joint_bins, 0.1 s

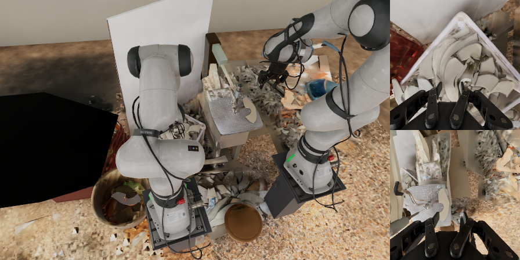R joints -7 -10 6 -158 17 147 -9, 385 -299 131, 1 14 -99, -13 -98 -14, 69. L joints -13 57 -3 -124 -27 190 13, 492 217 -176, 14 0 -99, -2 -100 0, 56. Camera -361 316 990, 56 -18 -81, -29 -96 1

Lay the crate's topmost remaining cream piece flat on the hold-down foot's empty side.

128 128 128 128 128 128 127 197 128 128 128 128 128 128 128 158
